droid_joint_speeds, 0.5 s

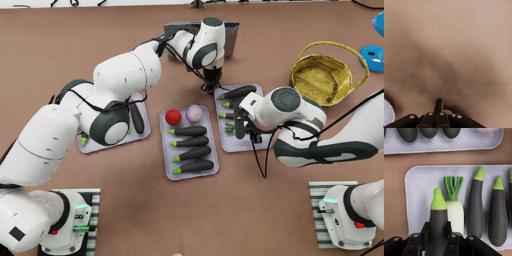R joints 26 -1 26 -154 -12 159 -30, 278 -181 102, 12 5 -99, 99 5 12, 29. L joints -39 67 -13 -51 -1 110 -98, 486 -49 14, -24 -3 -97, 77 -62 -17, 0. Camera -28 45 1025, 32 0 -95, -2 -100 0

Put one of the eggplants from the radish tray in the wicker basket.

[0.01, -0.09, -0.05, 0.01, 0.10, -0.09, -0.13, 1.00, 0.00, 0.00, 0.00, 0.00, 0.00, 0.00, 0.00, 1.00]
